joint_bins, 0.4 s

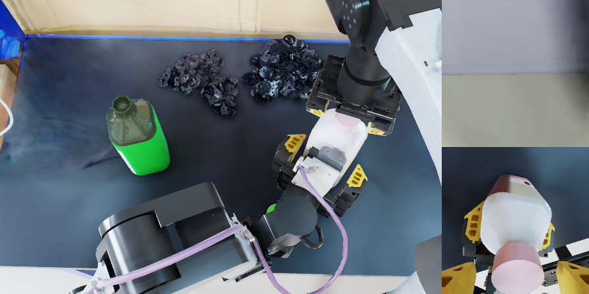R joints 16 98 100 -94 1 37, 283 -153 216, -3 -2 -100, -37 -93 3, 58. L joints -65 120 39 71 -32 -5, 274 -148 82, 83 -53 -15, -54 -84 0, 93. Camera 1 -2 815, 37 4 -93, 1 -100 -4

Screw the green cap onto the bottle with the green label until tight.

127 112 121 138 127 126 160 114 110 101 131 113 123 255
